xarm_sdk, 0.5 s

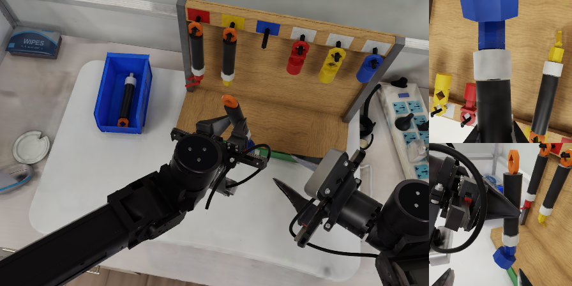R 343 -77 255, 47 86 -22, 88 -45 11, 48. L 426 20 237, 88 -32 -34, 25 94 -23, 24. Camera 120 1 817, 40 8 -91, 19 -98 0
right.set_servo_cartesian([343.4, -76.6, 255.0, 153.7, -75.7, 88.4])
right.set_gripper_position(467)
left.set_servo_cartesian([425.9, 20.0, 237.3, -145.9, 65.5, -162.9])
left.set_gripper_position(234)

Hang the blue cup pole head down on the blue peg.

right.set_servo_cartesian([385.2, -115.1, 277.0, 166.0, -84.7, 70.9])
right.set_gripper_position(472)
left.set_servo_cartesian([484.8, 3.5, 237.4, -178.6, 64.2, -190.5])
left.set_gripper_position(4)
